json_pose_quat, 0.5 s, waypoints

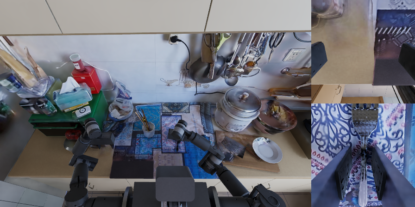R 448 -104 13, 10 -1 -100, -16 -99 0, 21. L 367 406 98, -3 -2 -100, -1 -100 2, 86. Camera -48 46 1062, 64 2 -77, 1 -100 -2
{"right": {"position": [0.448, -0.104, 0.013], "rotation": [0.003, 0.996, -0.081, 0.050], "gripper": 0.021}, "left": {"position": [0.367, 0.406, 0.098], "rotation": [0.008, 1.000, -0.004, -0.014], "gripper": 0.086}}

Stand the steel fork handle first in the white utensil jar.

{"right": {"gripper": 0.000}}
